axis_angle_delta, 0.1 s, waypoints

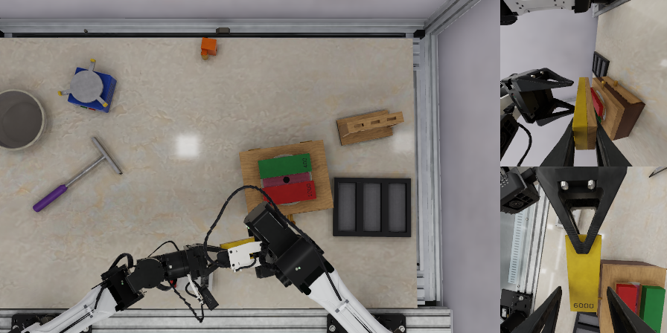R 225 -116 200, -10 35 -93, 98 20 -3, 61. L 211 -51 183, 19 -96 -20, -3 20 -98, 23. Camera 355 -94 1230, 5 -1 -100, 0 -100 1

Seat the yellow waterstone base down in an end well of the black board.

right position: 0.0 1.2 -1.8; rotation: -0.42 0.89 -0.19 1.2; gripper: 6.1
left rotation: 0.65 0.75 -0.12 0.5; gripper: 0.0
